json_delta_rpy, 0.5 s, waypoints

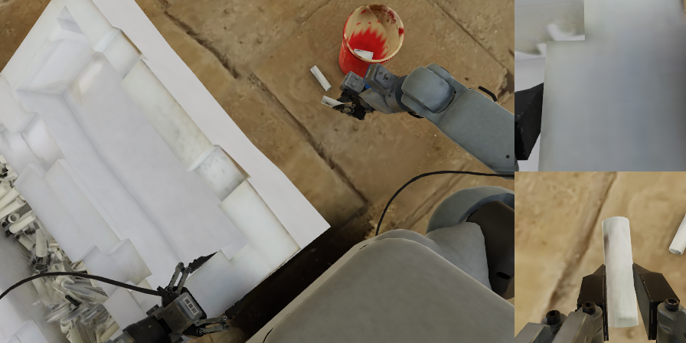R 342 -400 159, 46 21 -86, 41 -91 0, 19. L 179 54 492, -2 -92 -40, -100 3 -2, 82. Camera 143 30 1331, 16 -14 -98, -65 -76 0

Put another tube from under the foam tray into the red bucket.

{"right": {"position": {"x": 72.0, "y": -183.4, "z": 35.9}, "rotation": {"roll": -1.5, "pitch": 3.2, "yaw": -4.0}, "grip": 0.00}, "left": {"position": {"x": 0.1, "y": 0.0, "z": -0.1}, "rotation": {"roll": 0.0, "pitch": 0.0, "yaw": 0.1}, "grip": 0.70}}
